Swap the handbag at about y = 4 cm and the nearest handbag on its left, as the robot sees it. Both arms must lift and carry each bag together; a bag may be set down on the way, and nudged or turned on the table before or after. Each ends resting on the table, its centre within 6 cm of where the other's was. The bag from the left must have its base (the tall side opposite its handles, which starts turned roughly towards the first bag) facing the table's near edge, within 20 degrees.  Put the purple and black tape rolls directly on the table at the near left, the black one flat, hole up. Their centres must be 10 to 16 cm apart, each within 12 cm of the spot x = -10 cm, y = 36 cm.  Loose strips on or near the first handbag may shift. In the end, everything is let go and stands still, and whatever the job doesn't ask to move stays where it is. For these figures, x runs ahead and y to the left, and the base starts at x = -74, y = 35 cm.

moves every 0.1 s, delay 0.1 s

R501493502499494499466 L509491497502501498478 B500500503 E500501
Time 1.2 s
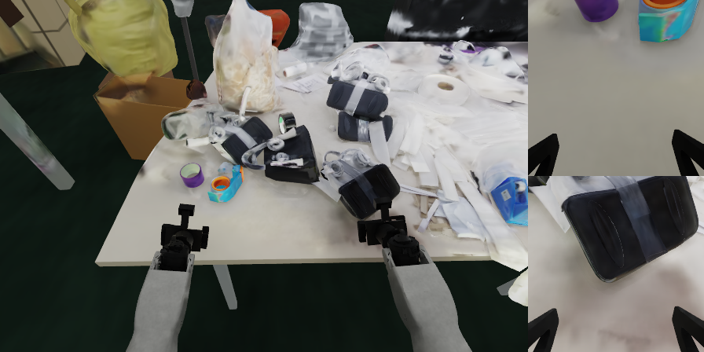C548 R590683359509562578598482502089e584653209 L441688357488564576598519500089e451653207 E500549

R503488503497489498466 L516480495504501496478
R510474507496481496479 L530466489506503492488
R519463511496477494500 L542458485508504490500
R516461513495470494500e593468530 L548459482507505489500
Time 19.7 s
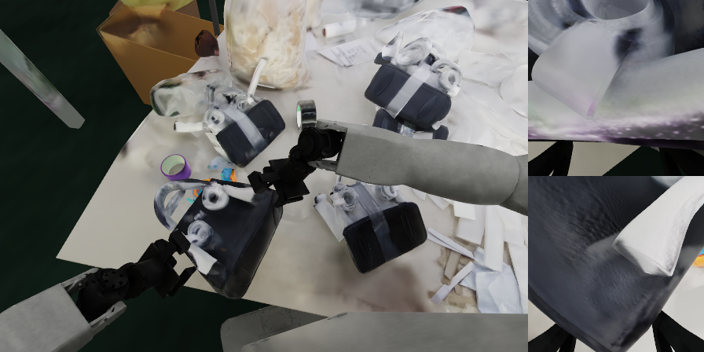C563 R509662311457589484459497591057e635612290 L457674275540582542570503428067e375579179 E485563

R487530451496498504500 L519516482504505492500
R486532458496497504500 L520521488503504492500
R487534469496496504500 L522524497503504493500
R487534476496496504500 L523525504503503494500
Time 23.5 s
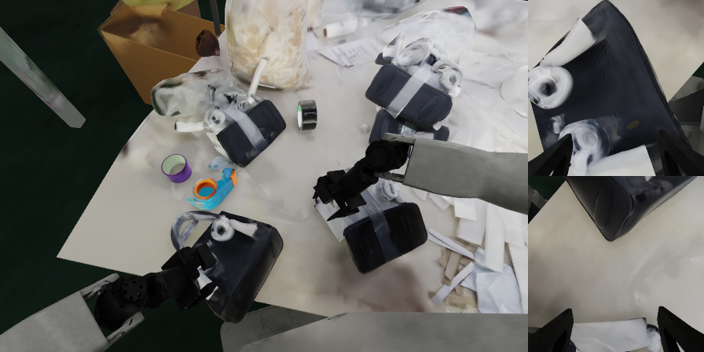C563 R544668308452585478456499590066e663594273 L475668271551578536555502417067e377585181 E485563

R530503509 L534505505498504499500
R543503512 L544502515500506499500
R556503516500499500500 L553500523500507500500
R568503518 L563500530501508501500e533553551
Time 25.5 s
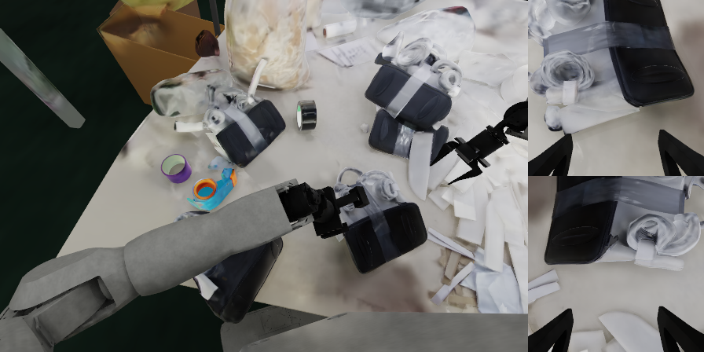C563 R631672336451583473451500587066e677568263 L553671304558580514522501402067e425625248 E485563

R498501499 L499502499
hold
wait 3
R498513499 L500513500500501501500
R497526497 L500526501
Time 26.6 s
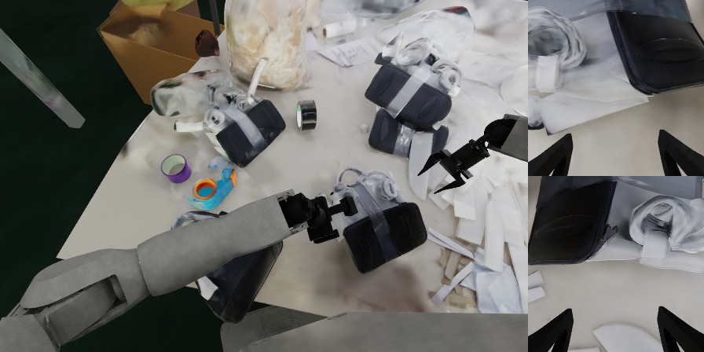C563 R628689335450582473452499588066e673578265 L552691304555583512521500402067e428627248 E485563

R481543489 L521538504500501500500
R481535490 L524531504
R480522490 L528516504
R480512490 L528506504e528512499
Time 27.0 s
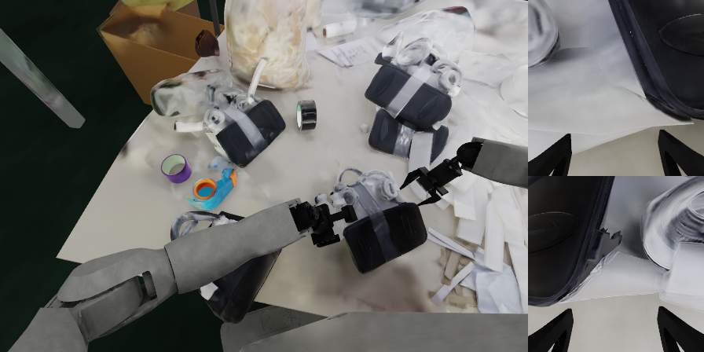C563 R620704330449582473452499588066e669589266 L558707305554583511520500402067e438631249 E485563

R481503491 L526499505e525510499
R477499490 L527496505
R480488491 L522483505
R481478492499499504500 L520468504503501497500
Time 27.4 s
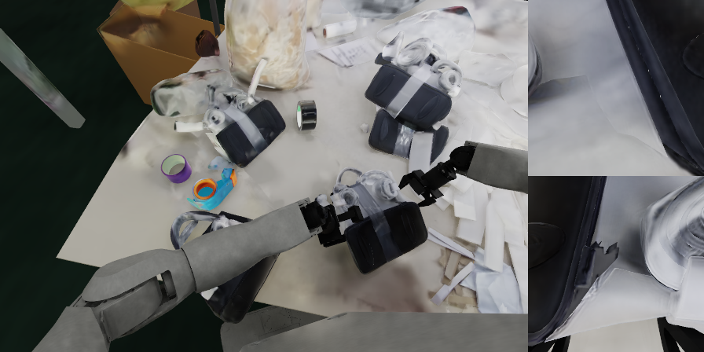C563 R618706330453585475454500589066e669588266 L562711306551585509520498402067e444634249 E485563

R481464492499498505500 L519452504504501496500
R481456494499499506500 L519439508504501495500
R481459496499499506500 L518442511504501494500
R481467496499499506500 L517450511504501494500
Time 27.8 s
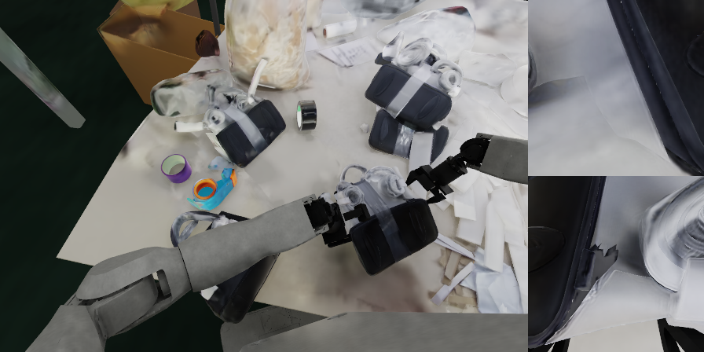C563 R619693329454585475454502589066e673580264 L563700304550586508520497402067e443633250 E485563

R479484493499498505500 L516467508504501495500
R478493493499498505500 L515478505503501496500
R478498493499498506500 L515483505503500496500
R478499493499498506500 L516483506503501495500
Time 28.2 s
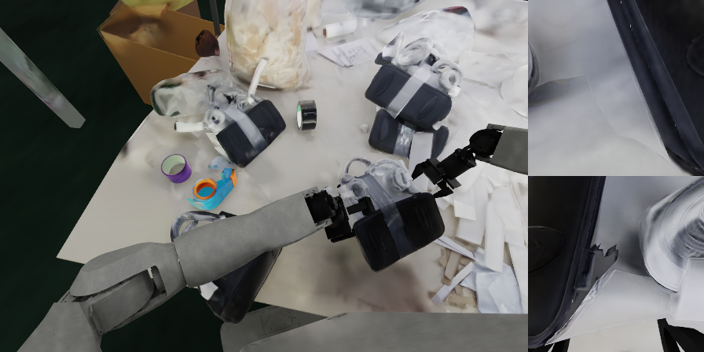C563 R619687329454585475454501589066e675575263 L563694305550586508520498402068e441631252 E485563

R478498493499498506500 L516483506503501495500
R478498493499498506500 L516483506503501495500
R478498493499498506500 L516483507504501495500
R478498493499498506500 L516483507504501495500
R471499498499497506500 L510483510504500495500
R465498503499497506500 L504483514504499495500
R453499511499495506500 L493484520503497495500
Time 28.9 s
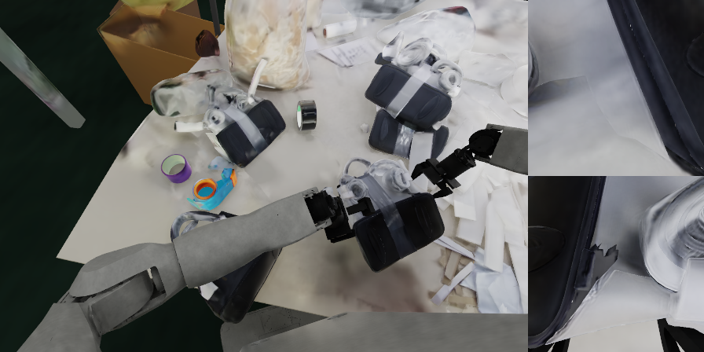C563 R619688330454585475454502589066e674576264 L563694305550586508520497402068e440631251 E485563

R445499519499494506500 L486483526504496496500
R438499524499493506500 L480484530504495496500e482488505
R435498525499493506500 L478484531504495496500e480486506
R434498526500493506500 L476484533505495496500
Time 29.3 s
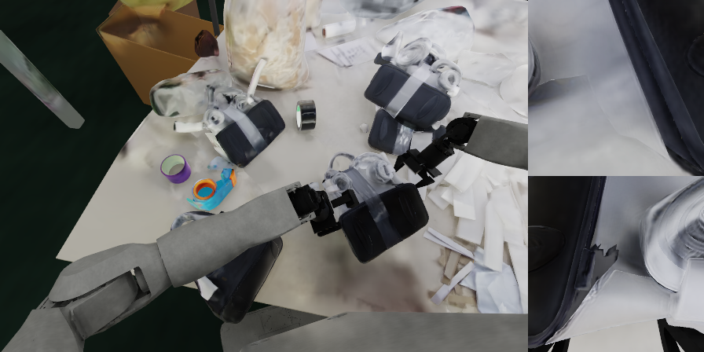C563 R607688338456585471449503586066e668586270 L552694311550586511527497404068e434629250 E485563

R434498526500493507500 L477484534505495496500
R434498526499492506500 L477485533504495496500
R433498525499492506500 L476485533504495496500
R432498525499492506500 L475484534505495496500
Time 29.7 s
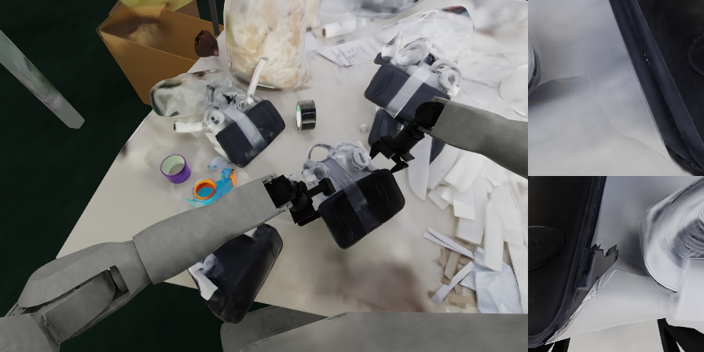C563 R591688350458585468443502582066e656597279 L538694319549586515533497406068e426625249 E485563

R432497525499492506500 L475485535505495497500
R433497524499492505500 L476484535504495497500e487486506
R433497524499492505500e448524529 L476484535504495497500e488486507
R432498524499492505500e444522529 L476485537505495497500
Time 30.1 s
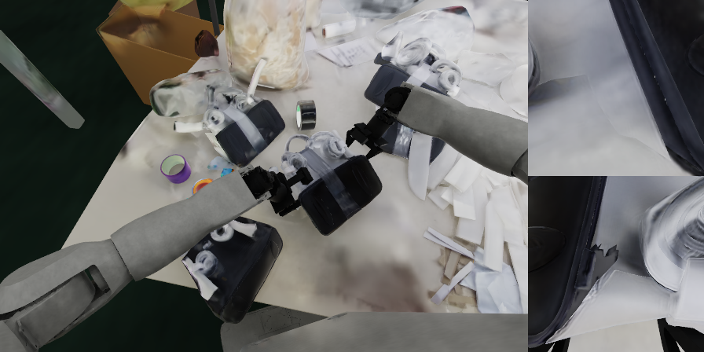C563 R574688362460585465437502577066e641605290 L524695327548586518540497409068e420622247 E485563

R431501524499492505500 L475487537505494497500
R442515515498493505500 L484502530504496496500
R452526507498494505500 L493513524504497496500
R467531497498496504500 L505516517504499497500
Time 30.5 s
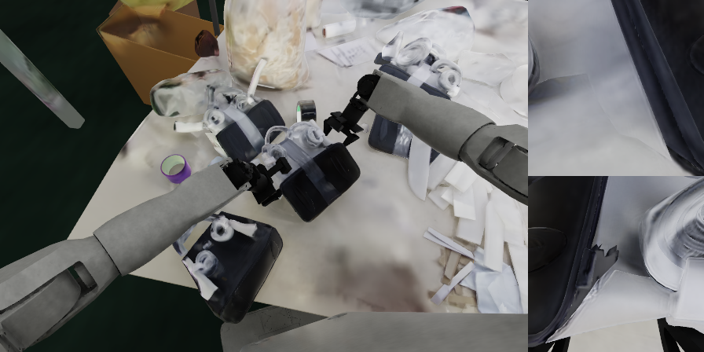C563 R559691373461584463432500573066e622611299 L511699336546586522547498412068e417620247 E485563

R476530491498497503500 L514514511504501497500
R481521491498498503500 L519504512505501497500
R482516492499498503500 L519497514505501496500
R481513493499498503500 L518495514505501496500
